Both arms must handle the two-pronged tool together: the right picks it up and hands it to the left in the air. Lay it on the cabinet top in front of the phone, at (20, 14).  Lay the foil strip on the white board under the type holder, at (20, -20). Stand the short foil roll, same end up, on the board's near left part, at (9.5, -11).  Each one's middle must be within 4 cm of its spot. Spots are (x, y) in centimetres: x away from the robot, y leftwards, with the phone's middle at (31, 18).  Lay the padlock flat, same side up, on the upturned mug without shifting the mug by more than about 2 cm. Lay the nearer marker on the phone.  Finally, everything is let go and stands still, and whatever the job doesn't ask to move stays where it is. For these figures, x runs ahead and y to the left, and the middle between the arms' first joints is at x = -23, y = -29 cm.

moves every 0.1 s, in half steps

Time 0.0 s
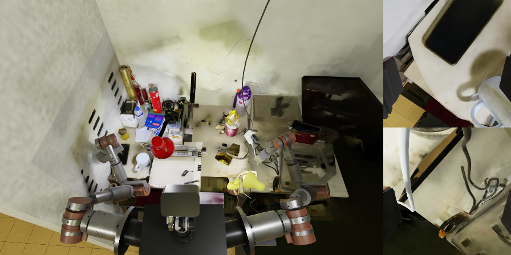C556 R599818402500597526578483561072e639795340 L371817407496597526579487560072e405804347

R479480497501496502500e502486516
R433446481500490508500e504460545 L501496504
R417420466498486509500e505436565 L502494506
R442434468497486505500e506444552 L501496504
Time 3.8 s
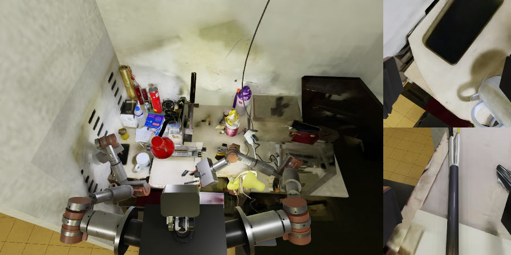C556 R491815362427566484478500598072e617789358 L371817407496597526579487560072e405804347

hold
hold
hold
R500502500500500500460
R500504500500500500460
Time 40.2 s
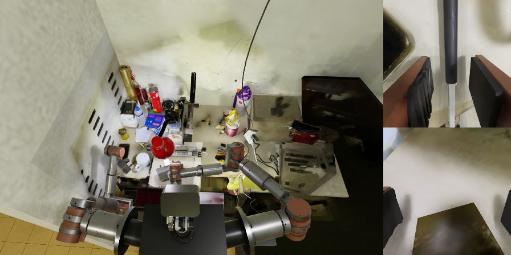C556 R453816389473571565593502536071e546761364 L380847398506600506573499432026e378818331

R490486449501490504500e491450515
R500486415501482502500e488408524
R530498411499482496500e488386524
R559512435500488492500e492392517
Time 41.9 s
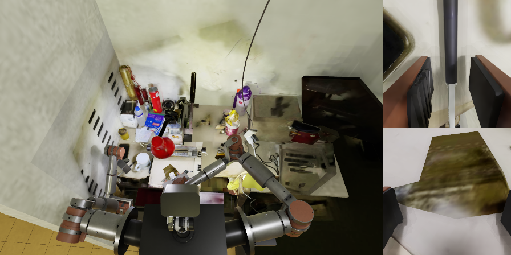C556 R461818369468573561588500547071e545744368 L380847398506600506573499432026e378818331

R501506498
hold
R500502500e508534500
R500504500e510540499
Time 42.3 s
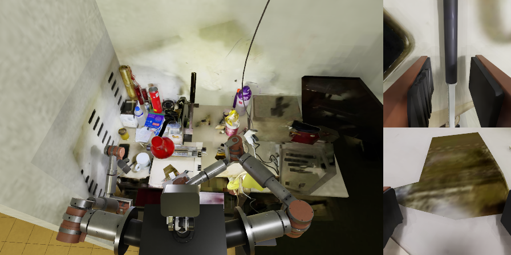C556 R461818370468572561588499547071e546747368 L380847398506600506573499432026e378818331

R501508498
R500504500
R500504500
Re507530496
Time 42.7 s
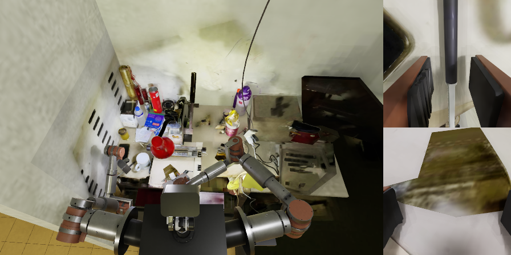C556 R461819369468572561588499547071e546750368 L380847398506600506573499432026e378818331

R500502500e509536495
R499506498
R500500500
R500500500
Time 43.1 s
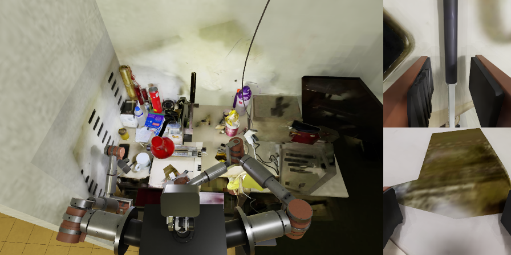C556 R460819370468572561588500547071e548754368 L380847398506600506573499432026e378818331

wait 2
R501500502
R501498504
R502500514
R502500524e516518504
R506500530e520522505
R505504528
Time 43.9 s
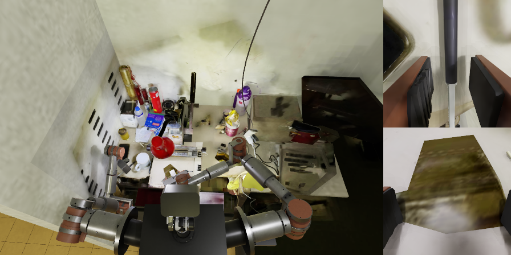C556 R461819374468573561588500547071e551756369 L380847398506600506573499432026e378818331

R503502518
R505502519
R505502526
R506502530e518514504
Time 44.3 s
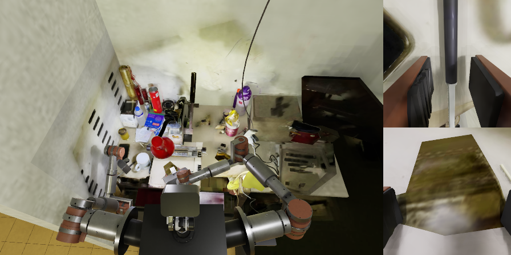C556 R462819379467572561588500548071e553756370 L380847398506600506573499432026e378818331

R506500530e517516502
R504502515
R505502517
R504502524
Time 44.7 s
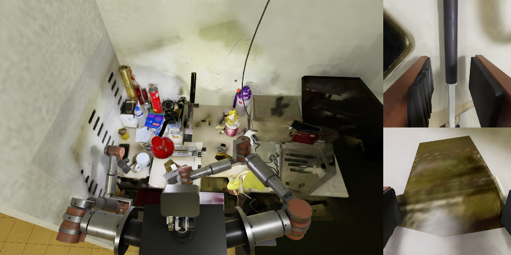C556 R462819383467572561588500547071e556758371 L380847398506600506573499432026e378818331

R506500530
R503500520
R503502520e508512500
R505502526e513514501
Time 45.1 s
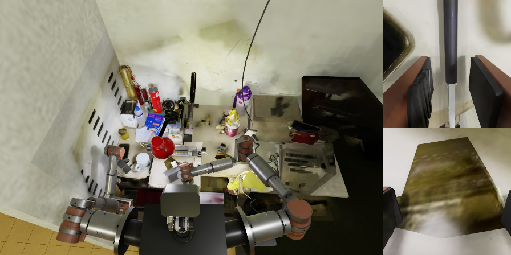C556 R463818388467572561588500548071e558758372 L380847398506600506573499432026e378818331

R505502517
R503500510
R502500508
R505498503
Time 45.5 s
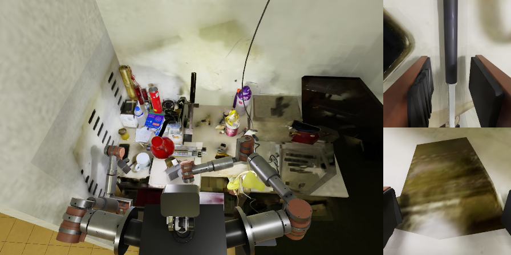C556 R463819390467573561588500547071e560759372 L380847398506600506573499432026e378818331

R505494497
R522470473
R540446450
R525464471
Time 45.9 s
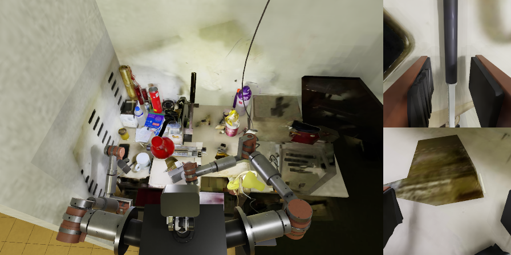C556 R469812384468573561588499547071e561756374 L380847398506600506573499432026e378818331

R505490495e502506499
Re499510496
hold
hold
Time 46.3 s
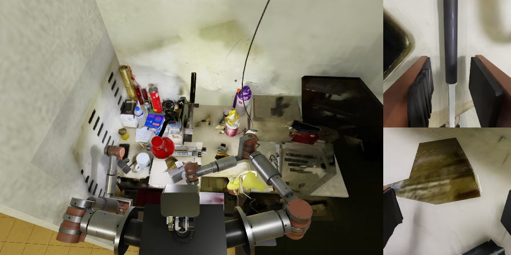C556 R469812384468573561588500547071e562756374 L380847398506600506573499432026e378818331

hold
R508492492e503490503
R533474475501496502500e519466516
R564456454501492502500e540438527
R589452447500492500500e549424528
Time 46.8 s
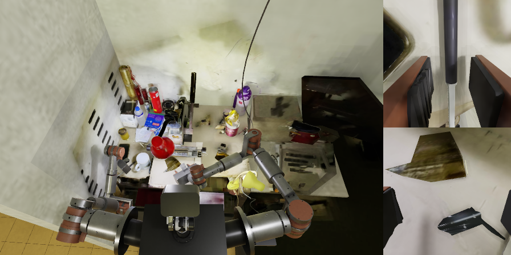C556 R479806376465573559586501550071e567749377 L380847398506600506573499432026e378818331

R593460454500494500500e547428523
R569476471501496498500e533450514
R528490490e512478505
R504498501
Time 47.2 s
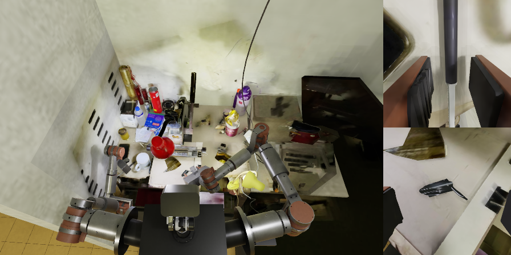C556 R490801371464573558585500552071e573740380 L380847398506600506573499432026e378818331

hold
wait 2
L501488510502496501500e506496509
L502454539510486499500e525486531
L504408571521472494500e550470557
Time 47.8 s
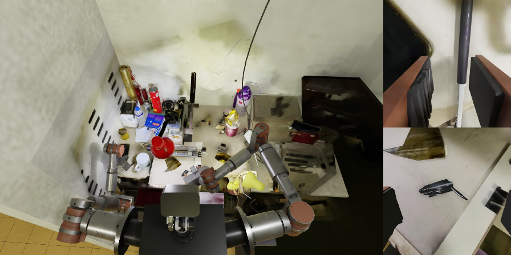C556 R490801371464573558585500552071e573739380 L380840404505599512578503438026e382815336

L507368587530458490500e571452578
L509340589533448485500e586432589
L510324578533444477500e596414595
L512322559532444471500e596398588
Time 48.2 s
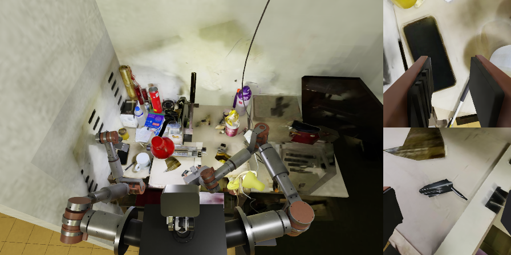C556 R490801371464573558585500552071e573739380 L381807420508593537596502474026e399800353

L514332536527446468500e592390575
L517350516522452467500e584390560
L518378504517462469500e571400543
L516410498512472474500e553420527
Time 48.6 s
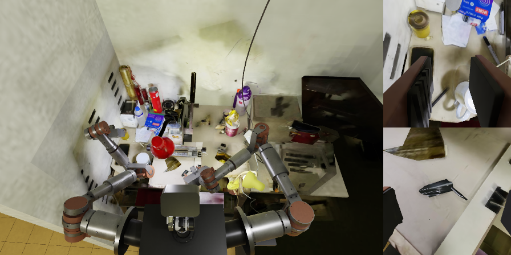C556 R490801371464573558585500552071e573739380 L384778423513584553598482505026e415780365

L512448497506484484500e531450515
L506480498502494493500e512480505
L502496499
hold
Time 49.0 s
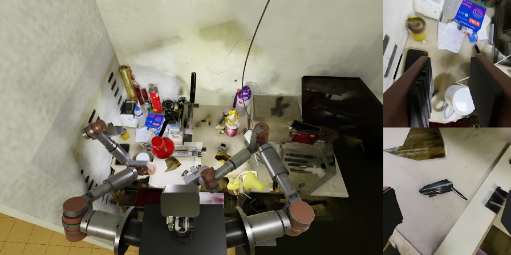C556 R490801371464573558585500552071e573739380 L385774423514582555597477510026e418775367

hold
hold
L500500500500500500540
L500500500500500500540
L500500500500500500526
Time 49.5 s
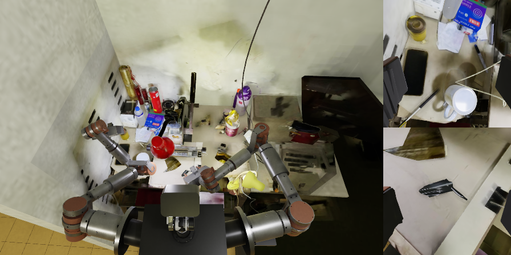C556 R490801371464573558585500552071e573739380 L385774423514582555597477510068e418775367

L500500500500500500506
hold
hold
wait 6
L503500510e494502502
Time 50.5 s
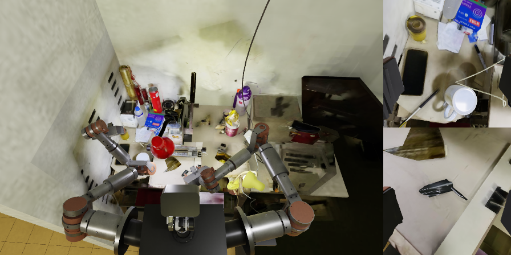C556 R490801371464573558585500552071e573739380 L385774423514582555597476510071e418775367

L513502534497502503500e485506506
L531510560491504505500e475510509
L543524576485504506500e464512512
L554542577481502507500e458514513
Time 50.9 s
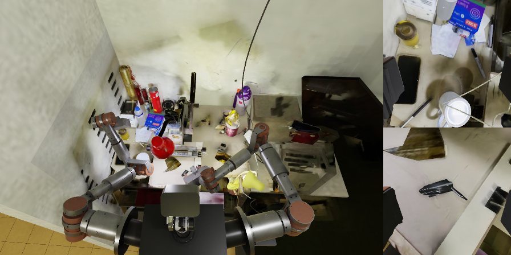C556 R490801371464573558585500552071e573739380 L393777437513586549597479510071e413777369

L555560568477500506500e457516511
L551570551476498504500e459512511
L538566533480498503500e469512506
L521544517488498503500e480508503
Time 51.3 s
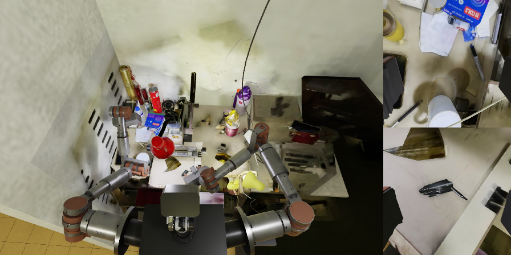C556 R490801371464573558585500552071e573739380 L403790446510593535598484515071e405779370

L505518505e492504502
L500504500
hold
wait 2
L505504505498500499500e497496503
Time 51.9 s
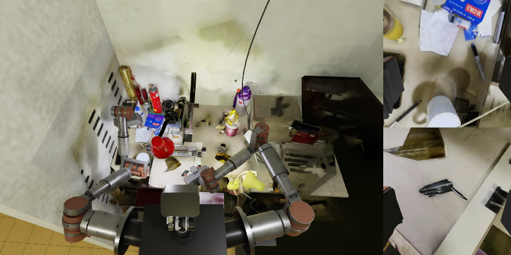C556 R490801371464573558585500552071e573739380 L403791447510594534598484515071e404780371

L521518515493498496500e488492509
L535536524486494493500e477488514
L544552526479490491500e470484520
L544564519474486488500e464480522
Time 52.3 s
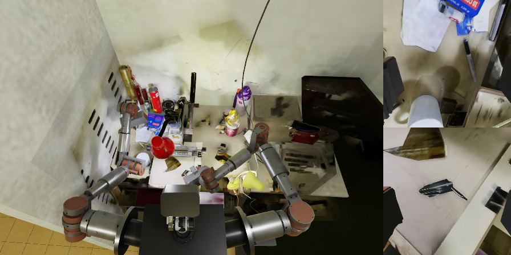C556 R490801371464573558585500552071e573739380 L412801451514596523595480524071e400778373

L537570509470480489500e464480522
L525568502471478491500e466480519
L515556496475480492500e473482515
L505536495484486496500e484490508
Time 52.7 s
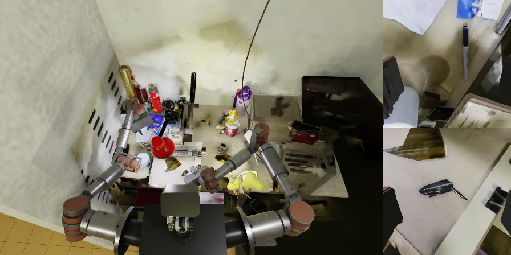C556 R490801371464573558585500552071e573739380 L417814451519598507589480541071e394774377

L499512498494496500500e493494504
hold
hold
hold
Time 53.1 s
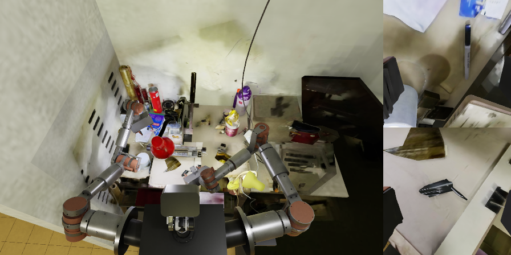C556 R490801371464573558585500552071e573739380 L417814451519598505588481543071e393773378

hold
L514510505e501498502
L543536513498500499500e498490507
L566566515495498495500e493480512
L567590511491492496500e491476515
